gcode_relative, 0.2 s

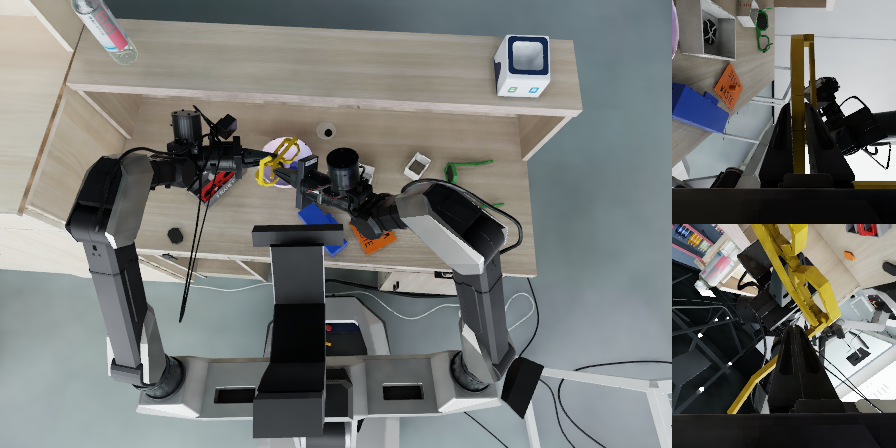R 376 68 277, 48 83 -29, -66 12 -74, 0. L 430 99 239, 11 -97 -23, 4 -23 97, 10. Camera 30 -49 1002, 30 0 -95, -2 -100 -1

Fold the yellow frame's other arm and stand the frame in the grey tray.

T1 G91 G1 X-20.7 Y12.6 Z9.4 A-0.1 B0.0 C-0.3 S0.4
T2 G91 G1 X0.0 Y0.0 Z0.0 A0.0 B0.0 C0.0 S0.0
